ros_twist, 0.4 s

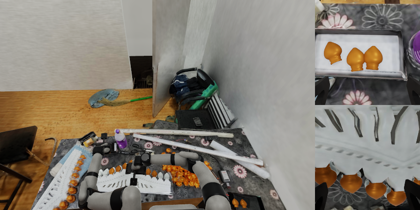R 325 192 121, 0 0 -100, 8 100 0, 89. L 529 446 120, 56 14 -82, 11 -99 -9, 89. Camera -60 74 1213, 69 -3 -73, -4 -100 1

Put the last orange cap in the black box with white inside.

right_twist: {linear: {x: 0.000, y: 0.000, z: 0.000}, angular: {x: 0.00, y: 0.00, z: 0.00}}
right_gripper: {position: 0.090}
left_twist: {linear: {x: -0.018, y: 0.001, z: 0.009}, angular: {x: 0.00, y: 0.00, z: 0.00}}
left_gripper: {position: 0.090}
